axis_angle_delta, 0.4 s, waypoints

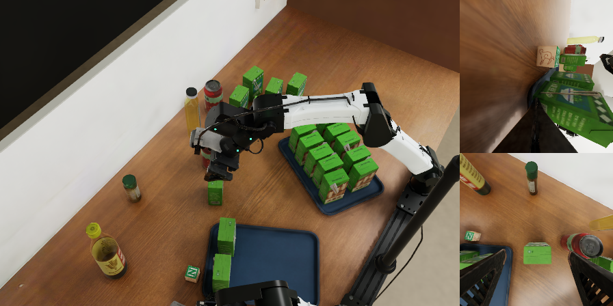R 479 101 173, 46 28 -84, 52 -86 0, 91. L 300 339 19, 46 -76 -46, 23 -40 89, 0. Camera 78 580 1101, 33 -47 -82, -82 -58 0

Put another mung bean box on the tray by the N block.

right position: -0.5 -0.5 -3.0; rotation: -0.54 0.68 0.50 2.7; gripper: 9.2
left position: -1.2 0.0 -1.7; rotation: 0.63 0.68 -0.37 5.5
